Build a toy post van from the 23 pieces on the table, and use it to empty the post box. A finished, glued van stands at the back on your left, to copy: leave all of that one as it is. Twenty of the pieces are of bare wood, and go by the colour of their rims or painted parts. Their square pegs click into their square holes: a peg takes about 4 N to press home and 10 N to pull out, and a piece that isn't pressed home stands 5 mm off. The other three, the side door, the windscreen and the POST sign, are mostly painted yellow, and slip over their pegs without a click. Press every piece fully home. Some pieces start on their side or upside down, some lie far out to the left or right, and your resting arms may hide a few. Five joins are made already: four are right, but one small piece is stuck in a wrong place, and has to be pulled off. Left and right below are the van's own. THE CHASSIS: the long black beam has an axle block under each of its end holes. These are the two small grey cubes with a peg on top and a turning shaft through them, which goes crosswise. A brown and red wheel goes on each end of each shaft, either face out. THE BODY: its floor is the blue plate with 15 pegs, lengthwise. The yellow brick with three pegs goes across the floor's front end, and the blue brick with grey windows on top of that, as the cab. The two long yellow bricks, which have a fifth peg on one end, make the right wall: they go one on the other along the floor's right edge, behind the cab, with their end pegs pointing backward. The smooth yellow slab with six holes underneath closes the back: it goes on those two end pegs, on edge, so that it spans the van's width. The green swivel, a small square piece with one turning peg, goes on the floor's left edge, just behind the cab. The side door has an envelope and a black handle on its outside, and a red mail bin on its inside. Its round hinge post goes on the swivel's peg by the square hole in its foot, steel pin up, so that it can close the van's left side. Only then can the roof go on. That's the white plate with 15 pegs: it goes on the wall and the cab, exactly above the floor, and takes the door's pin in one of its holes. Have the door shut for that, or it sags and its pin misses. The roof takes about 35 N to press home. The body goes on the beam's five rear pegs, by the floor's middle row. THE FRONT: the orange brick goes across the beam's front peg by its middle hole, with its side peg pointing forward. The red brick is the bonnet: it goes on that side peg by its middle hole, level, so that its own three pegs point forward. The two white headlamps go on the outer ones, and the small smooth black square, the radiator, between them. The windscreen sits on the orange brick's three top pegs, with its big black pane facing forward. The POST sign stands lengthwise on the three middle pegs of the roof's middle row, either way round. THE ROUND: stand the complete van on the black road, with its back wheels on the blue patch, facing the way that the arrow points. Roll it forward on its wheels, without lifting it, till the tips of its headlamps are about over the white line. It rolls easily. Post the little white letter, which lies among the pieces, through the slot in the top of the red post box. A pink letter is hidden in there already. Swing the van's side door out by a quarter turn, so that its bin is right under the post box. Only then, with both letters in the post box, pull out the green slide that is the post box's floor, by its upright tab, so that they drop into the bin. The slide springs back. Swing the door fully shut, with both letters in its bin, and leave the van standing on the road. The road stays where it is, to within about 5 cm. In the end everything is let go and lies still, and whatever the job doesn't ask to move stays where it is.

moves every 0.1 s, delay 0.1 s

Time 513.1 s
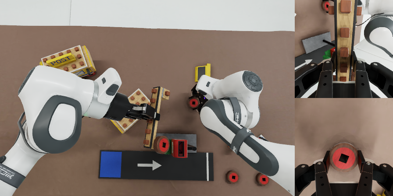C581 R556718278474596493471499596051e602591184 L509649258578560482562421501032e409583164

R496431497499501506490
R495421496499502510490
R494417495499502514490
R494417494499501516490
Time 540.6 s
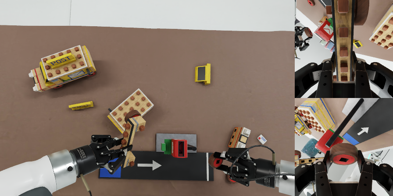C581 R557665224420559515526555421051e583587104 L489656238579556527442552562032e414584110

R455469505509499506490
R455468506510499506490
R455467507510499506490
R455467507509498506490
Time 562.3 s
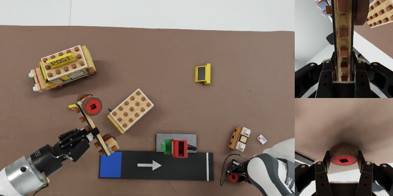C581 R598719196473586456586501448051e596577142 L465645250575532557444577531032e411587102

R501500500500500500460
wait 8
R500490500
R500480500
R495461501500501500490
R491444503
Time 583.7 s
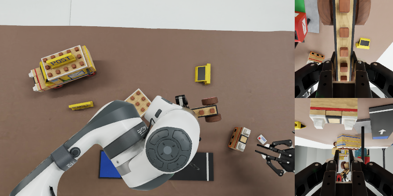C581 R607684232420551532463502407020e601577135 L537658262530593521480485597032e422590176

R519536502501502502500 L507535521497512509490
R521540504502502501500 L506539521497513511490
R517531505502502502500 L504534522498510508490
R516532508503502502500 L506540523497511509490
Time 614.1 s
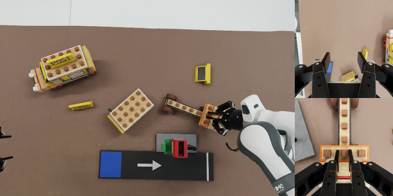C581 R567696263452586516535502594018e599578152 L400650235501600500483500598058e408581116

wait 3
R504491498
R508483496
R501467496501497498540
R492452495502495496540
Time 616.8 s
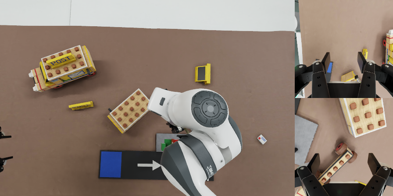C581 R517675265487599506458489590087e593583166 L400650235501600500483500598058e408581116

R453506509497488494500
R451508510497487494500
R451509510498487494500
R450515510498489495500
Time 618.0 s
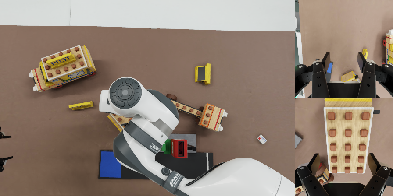C581 R490688267499600498433501574087e580601191 L400650235501600500483500598058e408581116

R493506505
R493506505
R493507506
R493508506
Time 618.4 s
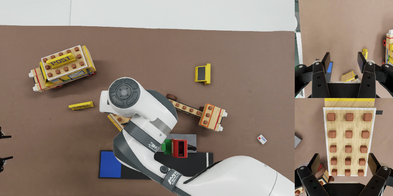C581 R490690267500600498432502574087e580602191 L400650235501600500483500598058e408581116

R493506506
R493504505
R494502505
R494500505
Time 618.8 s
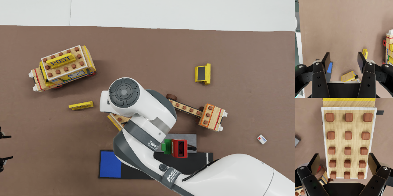C581 R489691267500600497432502574087e579603192 L400650235501600500483500598058e408581116

R494500505
R494500505
R495500504
R496500503
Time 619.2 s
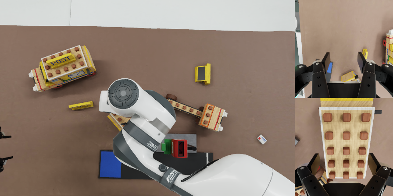C581 R489692268500600499433501574087e579603192 L400650235501600500483500598058e408581116

R498500503
R499500502
hold
hold
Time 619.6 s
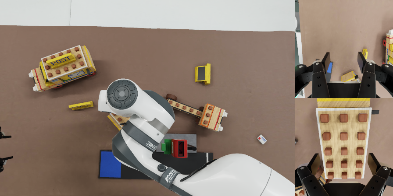C581 R488692268500600500434500575087e579603192 L400650235501600500483500598058e408581116

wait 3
R500501499
R500504499
R500508499
R500511499
R500510500
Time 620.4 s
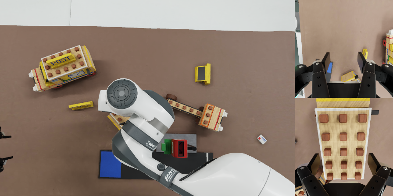C581 R488692269500600500434500575087e579604193 L400650235501600500483500598058e408581116

R501510499
R501510499
R501510499
R502510498
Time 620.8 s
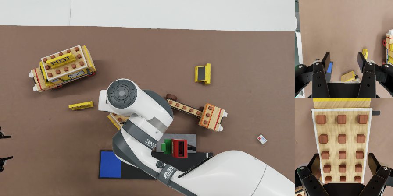C581 R487695269499600499434500575087e578605194 L400650235501600500483500598058e408581116

R502510498501499499500
R502508498
R502505497
R503503497
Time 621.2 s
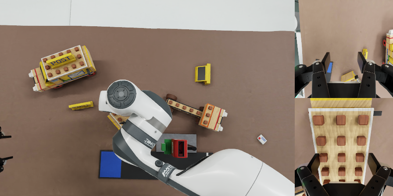C581 R487698269500600500433500574087e578606194 L400650235501600500483500598058e408581116

R503502498
R504501498
R503501498
R503501498
R503500498
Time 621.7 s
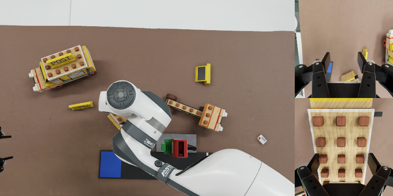C581 R487698269500600500433500574087e578606194 L400650235501600500483500598058e408581116

R503499498
R503498499
R503497499
R503497499
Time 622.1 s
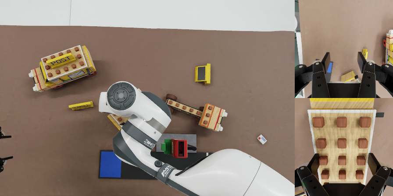C581 R487699269500600500433500574087e578606194 L400650235501600500483500598058e408581116

R502497499
R502499499
hold
hold
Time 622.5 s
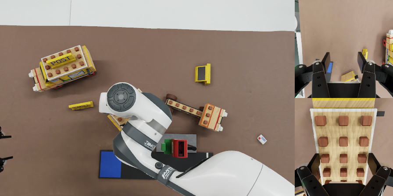C581 R488698268501600501433500574087e578605193 L400650235501600500483500598058e408581116

hold
hold
R499500500499500501460
R499500500499500501460
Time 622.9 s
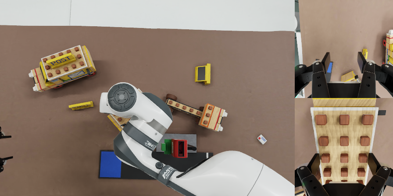C581 R488698269501600501433500574086e578605193 L400650235501600500483500598058e408581116

R498500500499500501460
R498500499499500500460
R498500499499500500460
R498500499499500500460
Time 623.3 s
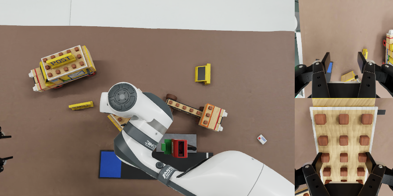C581 R488698269501600501433500574078e578605193 L400650235501600500483500598058e408581116

R498500499
R498500499
R498500499
hold
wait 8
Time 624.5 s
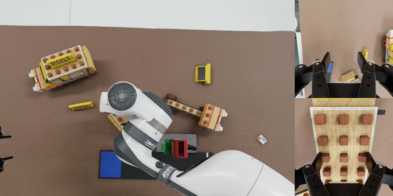C581 R488698269501600500433500574078e578605194 L400650235501600500483500598058e408581116

hold
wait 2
R499490499
R499480499
R506461500500505500490
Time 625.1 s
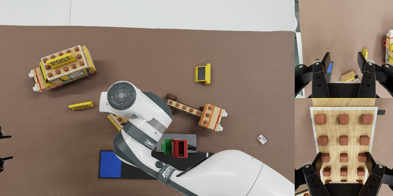C581 R488698268501600499433501574078e578605194 L400650235501600500483500598058e408581116

R513443504501510501490
R524433508503517501490
R534428508504523500490
R543436507504526499490
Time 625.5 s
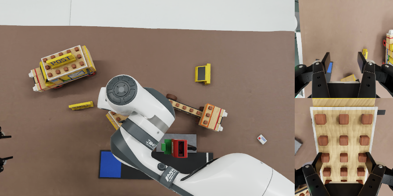C581 R489687268500600497441503581078e579603192 L400650235501600500483500598058e408581116

R548445506504527499490
R552459505503528499490
R555470504503528499490
R558479503503529498490
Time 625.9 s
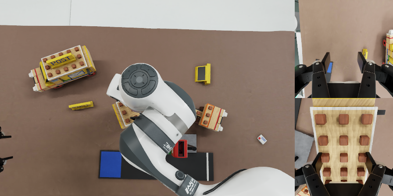C581 R499673269499600497464503593078e583596186 L400650235501600500483500598058e408581116

R559484502504529498490
R560487502504529498490
R560488502505529499490
R561489503505529499490
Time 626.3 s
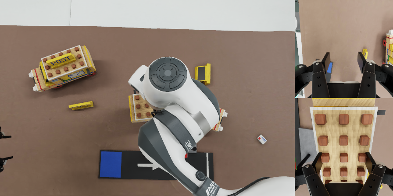C581 R513671270501600495491505600078e588591181 L400650235501600500483500598058e408581116

R562489504506528500490
R549490503506521500490
R549492502506519500490
R547493501505518499490
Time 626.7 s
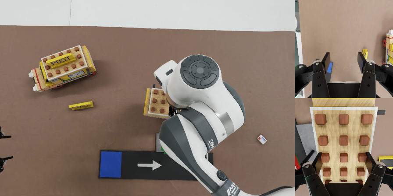C581 R527671271500600495515505599078e592587175 L400650235501600500483500598058e408581116

R546494501505518500490
R539493502505514500490
R532497502506510500490
R526501501506508500490
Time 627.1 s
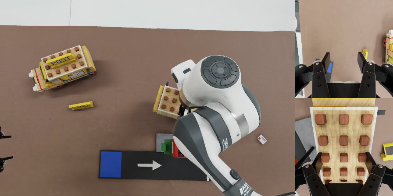C581 R536673272501600495529505596078e594585172 L400650235501600500483500598058e408581116

R522503500505506500490
R520502500505506500490
R519499501505505500490
R518497502505504500490
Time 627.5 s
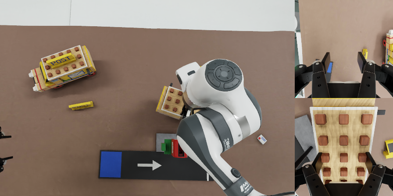C581 R539677271501600495533505594078e595585171 L400650235501600500483500598058e408581116

R517496502506504500490
R516497502506503500490
R516497502506503500490
R516495501505503500490
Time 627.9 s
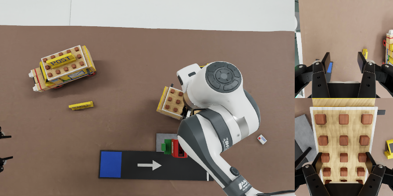C581 R540679271501600495533504594078e595584171 L400650235501600500483500598058e408581116

R516492502505503500490
R515489503505503500490
R514489503505503500490
R514489503505503500490
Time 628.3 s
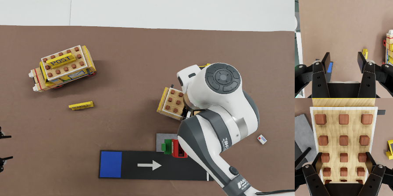C581 R541680271501600495534504594078e595584170 L400650235501600500483500598058e408581116

R513489502505502500490
R509490500504502500490
R504493499
R500497499
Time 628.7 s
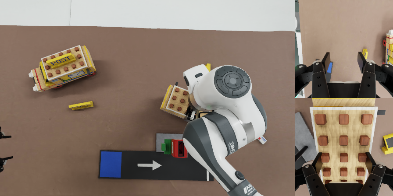C581 R544678271501600499536501593078e595583168 L400650235501600500483500598058e408581116

hold
R498503502
R498503502
R498502502
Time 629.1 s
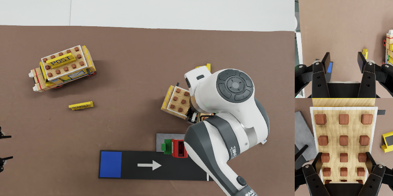C581 R544677271501600500536499593078e595582166 L400650235501600500483500598058e408581116

R498502503
R498502503
R498502503
R498501503
R498500503
R498499503
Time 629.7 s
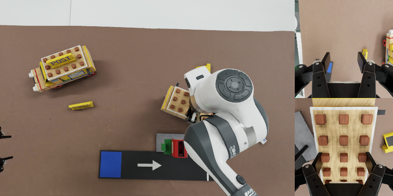C581 R544678271501600500536500593078e595582166 L400650235501600500483500598058e408581116

R498498502
R498498502
R499499500
hold
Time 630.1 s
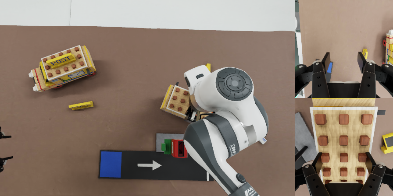C581 R544678272500600500536500593077e595583167 L400650235501600500483500598058e408581116

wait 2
R501502498
R502503498
R502505498
R502505498
R503506499
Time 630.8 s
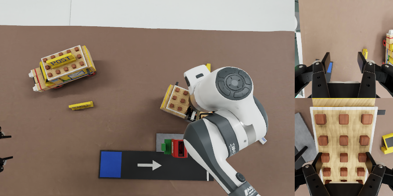C581 R544678272500600500536500593077e595583167 L400650235500600500483500598058e408581116

R503506499
R503505499
R503504499
R503503500
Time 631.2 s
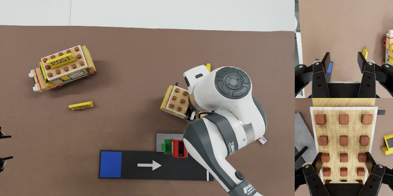C581 R544679271500600499536501593077e596583168 L400650235500600500483500598058e408581116

R503503500
R503503500
R503503500
R503502500
R503501500
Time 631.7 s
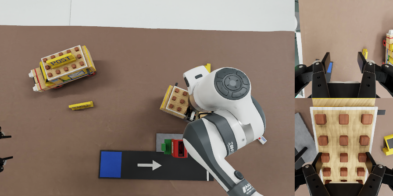C581 R544680271500600499536501593077e596583168 L400650235500600500483500598058e408581116

R503500500
R503500500
R503500500
R503500499
R503500499
R503500499
R503500499
R503501499
R503501499
R503501499
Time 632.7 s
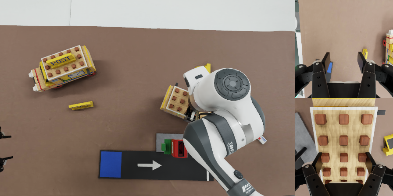C581 R544681272500600499536501593077e596583168 L400650235500600500483500598058e408581116

R502502499
R502502499
hold
hold
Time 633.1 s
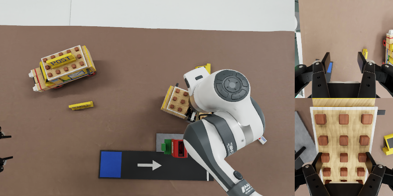C581 R545682271500600500536500593077e596583168 L400650235500600500483500598058e408581116

R500499500
R499499500
R499500500
R499501500
hold
R499502500
R499502500
R499502500
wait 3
R499504500499500500490
R500507499
R500509499
R500512499498500501490
R500515498
R500517498497500500490
R501520498497500500490
R501523497496500500490
R501526497496500500490
R501529497496500500490
R502531496495500500490
R502534496495500500490
R502537495494500500490
R502540495494500500490
R502542495494500500490
R503545494493500500490
R503548494493500500490
R503550494493500500490
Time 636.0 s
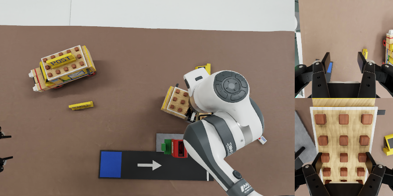C581 R545683271501600500536500593078e596583168 L400650235500600500483500598058e408581116

R503552493493500500490
R504554493492500500490
R504554492492500500490
R504557492492500500490
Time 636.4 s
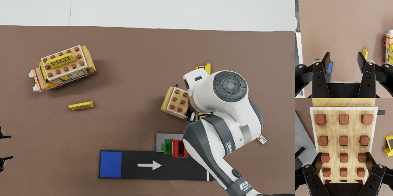C581 R545684271500600500536500593078e596583168 L400650235500600500483500598058e408581116

R504560492491500500490
R505562491491500500490
R505565491491500500490
R505568491490500500490
R505568491490500500490
R505568491490500500490
R505568491490500500490
R505568491490500500490
R505568491490500500490
R505568491490500500490
R505568491490500500490
R505568491490500500490
R505564491491500500490
R505561492491500500490
R504557492492500500490
R504554493492500500490
R504550493493500500490
R504546494493500500490
R504543494494500500490
R503539495494500500490
R503536495495500500490
R503532496495500500490
R503529496496500500490
R502525497496500500490
R502521497497500500490
R502518498
R502514498
R501511499498500500490
R501511499498500500514
R501511499498500500508
R501511499498500500508
R501511499498500500505
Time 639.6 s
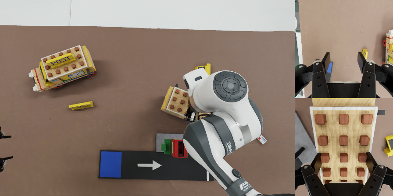C581 R545684271500600499536500593086e596583168 L400650235500600500483500598058e408581116

R501510499
R500508500
R500508501
R500508501
R500508501
R500508501
R500508501
R500508501
R500508501
R500508501
R500508501
R500508501
R500508501
R500508501
R500508501
R500497501 L504507506500500500483
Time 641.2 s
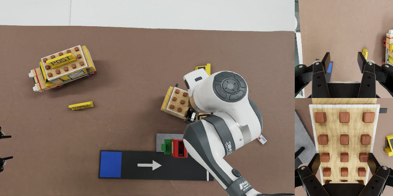C581 R545685271501600499536501593086e596583168 L400650235500600500483500598058e409581116

R500486501 L508514511500500500483
R501472505499500500500 L513524520500500498484
R503458508500499499500 L518532527500499497500
R502454509 L519532527499498495500
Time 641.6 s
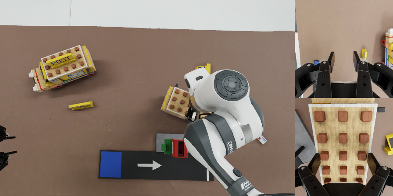C581 R546682272501600499536501593086e596583168 L401653238500600501484499599041e409581117

R507462520500497496500 L523534530499498493500
R512472529499496494500 L525534531499498492500
R515481539499495492500 L527535533499498491500
R508490533498497495500 L522526525499498492500
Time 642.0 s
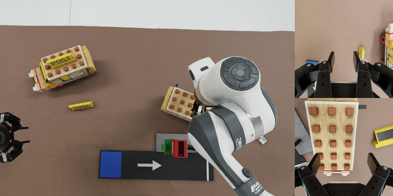C581 R549672277506600501533498594086e596584170 L405663245502600502484498599041e407579124

R506497537497496495500 L523527526499498492500
R507498539497495493500 L524528528499498491500
R509496544497494490500 L526531531500497490500
R503495534497495493500 L522525525499498492500
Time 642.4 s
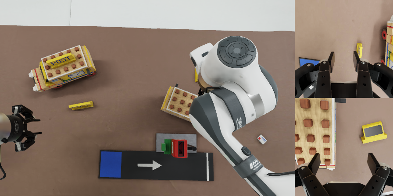C581 R556672289515599500528496596086e596590181 L411672252508600503483498599041e406578133

R501502533497495493500 L522527527499498492500
R503510534497494491500 L523528529499498491500
R506515537497493489500 L526531533500498490500
R504524534497493488500 L527535536499498490500
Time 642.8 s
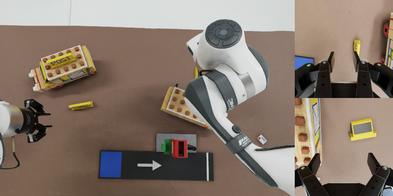C581 R558675297523597499523496597086e594597190 L414679257512599504482498598041e405578140

R502530531496493488500 L527538537499499490500
R501534527496493488500 L528539538499499490500
R501536523496494488500 L526538536499500491500
R501536520497494489500 L524537533499500492500
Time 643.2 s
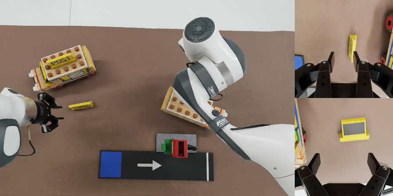C581 R561687306535594498514497599086e589607200 L420690265518598505480499598041e404579151

R501535518497494489500 L523536530499500492500
R500521513498496492500 L518525524499500493500
R501517511498497494500 L515521519499501494500
R502513509499498495500 L512517515500501495500
